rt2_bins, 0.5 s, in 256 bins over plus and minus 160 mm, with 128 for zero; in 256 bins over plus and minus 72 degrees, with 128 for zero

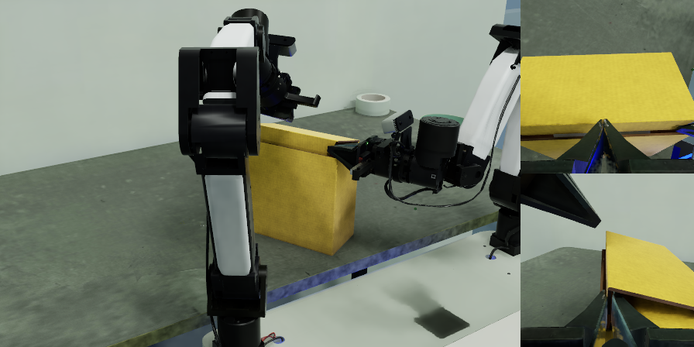R 168 7 208, 90 43 1, 43 -90 -2, 3. L 234 59 258, 30 -66 -68, -91 -41 -1, 0. Camera -640 667 592, 78 -49 -38, -53 -85 0

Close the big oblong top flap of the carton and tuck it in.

0 129 127 128 129 128 128 208 137 109 101 138 133 128 255
